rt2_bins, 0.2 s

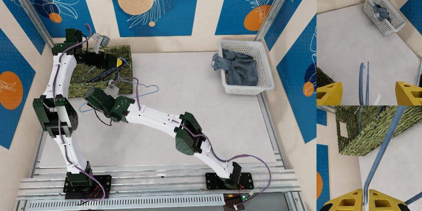R 315 263 206, 63 53 -57, -15 -63 -76, 4. L 454 172 287, 26 -85 -46, -68 -50 54, 53. Camera -167 -5 971, 50 0 -87, -2 -100 -1

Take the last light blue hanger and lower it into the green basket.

0 128 128 128 128 128 128 255 128 128 127 127 130 127 168
